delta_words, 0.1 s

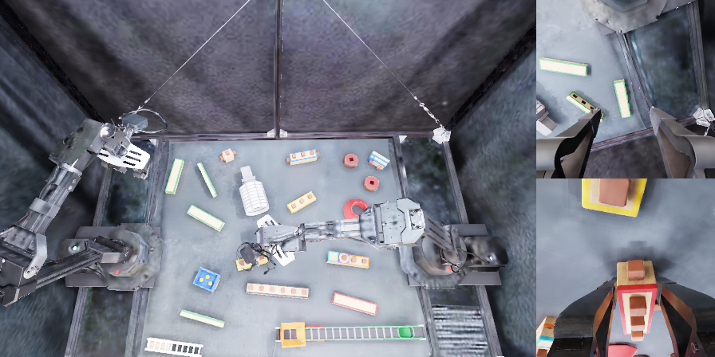R 30 1040 234, 22 96 14, -51 -1 86, 31. L -385 820 376, 0 100 0, -94 0 34, 56. Camera 1056, -2 92 40, 100 2 0

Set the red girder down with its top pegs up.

R right 2 down 1 near 1 tipaway 0 close 31 L right 0 open 1
